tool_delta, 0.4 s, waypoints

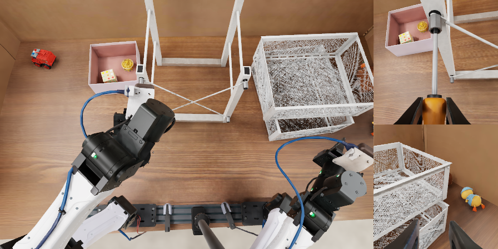R 449 636 166, 63 18 76, 77 0 -64, 27. L -118 554 228, -14 68 72, 98 19 1, 21. Camera 893, 0 94 34, 100 0 0

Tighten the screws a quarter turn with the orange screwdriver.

R500500500500500500501 L488501489498500498479
